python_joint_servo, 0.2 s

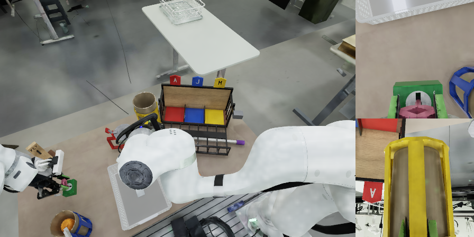R joints 28 -10 29 -114 -51 110 -89, 445 -38 349, 74 -28 -61, 32 95 -6, 15. L joints -38 -26 30 -131 -8 107 95, 417 308 231, -7 -33 -94, -98 22 0, 32. Camera 21 49 943, 53 -27 -80, -45 -89 0
right.servo_j([0.480, -0.173, 0.505, -1.992, -0.893, 1.927, -1.552])
right.gripper.move(0.015)
left.servo_j([-0.664, -0.450, 0.528, -2.281, -0.133, 1.869, 1.666])
left.gripper.move(0.032)

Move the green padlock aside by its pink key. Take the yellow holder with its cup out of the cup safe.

right.servo_j([0.492, -0.128, 0.511, -1.971, -0.924, 2.000, -1.613])
right.gripper.move(0.000)
left.servo_j([-0.661, -0.425, 0.594, -2.238, -0.116, 1.814, 1.792])
left.gripper.move(0.001)
